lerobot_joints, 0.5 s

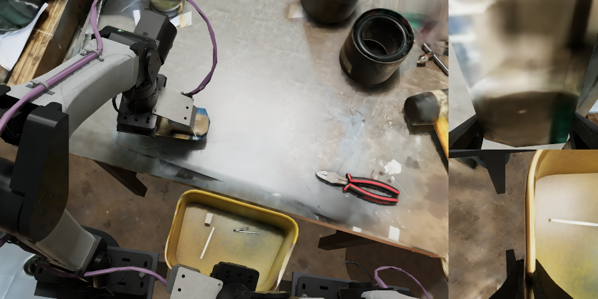R joints 100 72 33 -33 15 14, 2 13 57, 20 34 -92, 98 -14 16, 4. L joints -11 102 61 -51 -7 79, 291 191 43, 0 12 -99, -100 1 0, 64. Camera 33 2 785, 27 4 -96, 13 -99 0
{"right_j1.pos": 99.7, "right_j2.pos": 71.7, "right_j3.pos": 32.6, "right_j4.pos": -32.6, "right_j5.pos": 14.6, "right_j6.pos": 13.6, "right_grip.pos": 5, "left_j1.pos": -11.5, "left_j2.pos": 101.7, "left_j3.pos": 61.0, "left_j4.pos": -50.8, "left_j5.pos": -6.6, "left_j6.pos": 79.3, "left_grip.pos": 72}

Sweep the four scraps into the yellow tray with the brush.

{"right_j1.pos": 82.5, "right_j2.pos": 65.1, "right_j3.pos": 36.6, "right_j4.pos": -41.4, "right_j5.pos": 9.7, "right_j6.pos": -3.7, "right_grip.pos": 0, "left_j1.pos": -1.0, "left_j2.pos": 107.6, "left_j3.pos": 68.2, "left_j4.pos": -50.2, "left_j5.pos": -7.3, "left_j6.pos": 90.6, "left_grip.pos": 26}
